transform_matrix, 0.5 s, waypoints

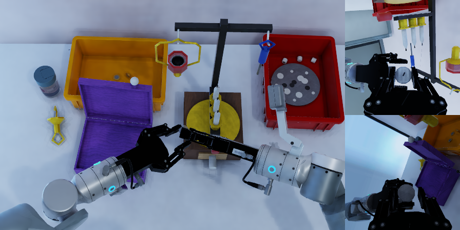R 475 68 210, 37 91 -17, 38 -32 -87, 43. L 471 89 201, 57 -80 -17, 82 55 16, 29. Camera 97 94 1056, 44 1 -90, 3 -100 0
right matrix: 0.845 0.382 0.374 0.475 -0.260 -0.318 0.912 0.068 0.467 -0.868 -0.169 0.210; gripper: 0.043
left matrix: 0.032 0.821 0.570 0.471 0.232 0.548 -0.803 0.089 -0.972 0.158 -0.173 0.201; gripper: 0.029

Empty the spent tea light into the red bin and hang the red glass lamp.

right matrix: 0.743 0.483 0.463 0.485 -0.263 -0.425 0.866 0.045 0.616 -0.765 -0.189 0.229; gripper: 0.044
left matrix: 0.031 0.822 0.569 0.471 0.230 0.548 -0.804 0.089 -0.973 0.156 -0.172 0.201; gripper: 0.023
